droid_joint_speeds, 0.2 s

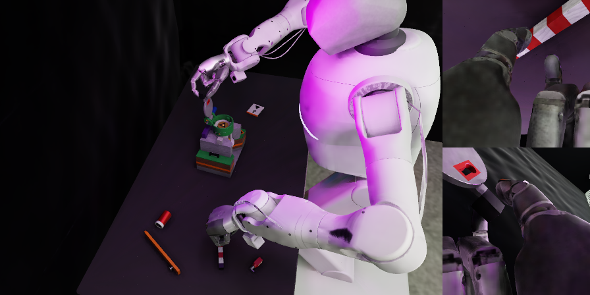R joints 82 -48 0 101 -48 -14 -12, 493 3 275, 1 87 -50, -98 9 15, 23, tips -48 -78 199, -46 -108 198, -28 -77 98, -6 -78 91, 12 -85 82. L joints -18 -79 80 112 -113 8 -22, 349 364 39, 2 2 -100, 96 26 2, 26, tips -47 79 196, -45 112 195, -26 79 99, -6 81 93, 13 87 83. Camera 227 890 994, 16 -67 -72, -97 -22 0

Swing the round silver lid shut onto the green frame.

[-0.07, -0.11, -0.10, 0.26, -0.42, -0.39, 0.10, 0.77, 0.000, 0.000, 0.000, 0.000, 0.000, 0.000, 0.000, 0.000, 0.000, 0.000, 0.000, 0.000, 0.000, 0.000, 0.000, 0.00, 0.00, 0.00, 0.00, 0.00, 0.00, 0.00, 0.71, 0.000, 0.000, 0.000, 0.000, 0.000, 0.000, 0.000, 0.000, 0.000, 0.000, 0.000, 0.000, 0.000, 0.000, 0.000]
